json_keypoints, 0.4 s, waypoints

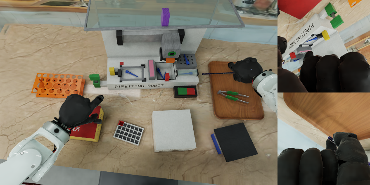R 614 -371 71, 20 18 -96, -97 -13 -22, 2, tips -18 -124 183, -5 -139 188, -24 -119 108, -11 -113 98, 0 -120 88. L 370 181 158, 34 -26 -90, 92 -12 38, 38, tips -49 128 201, -38 170 196, -32 128 106, -16 126 95, -5 130 83. Camera 164 13 777, 41 3 -91, 9 -100 1
{"right": {"points": [590.4, -393.3, 186.2, 624.9, -369.8, 73.1, 603.8, -372.7, 68.2], "thumb": [-17.5, -124.2, 183.0], "index": [-4.6, -138.6, 188.2], "middle": [-24.1, -118.9, 108.3], "ring": [-11.0, -113.2, 98.3], "little": [0.0, -120.2, 88.3]}, "left": {"points": [329.3, 211.9, 266.4, 396.9, 177.1, 169.1, 343.5, 184.0, 147.0], "thumb": [-48.9, 127.7, 201.5], "index": [-37.7, 169.7, 196.4], "middle": [-32.1, 128.0, 105.6], "ring": [-15.7, 125.8, 94.9], "little": [-5.2, 130.1, 83.0]}}

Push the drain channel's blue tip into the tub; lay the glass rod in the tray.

{"right": {"points": [593.2, -386.6, 180.1, 629.8, -366.0, 67.2, 610.7, -369.1, 62.2], "thumb": [-17.6, -124.2, 183.1], "index": [-4.6, -138.6, 188.3], "ring": [-11.1, -113.3, 98.2]}, "left": {"points": [329.4, 211.8, 266.6, 398.1, 176.9, 169.7, 342.4, 184.1, 146.7], "thumb": [-48.1, 128.3, 201.4], "index": [-37.1, 168.8, 196.1]}}
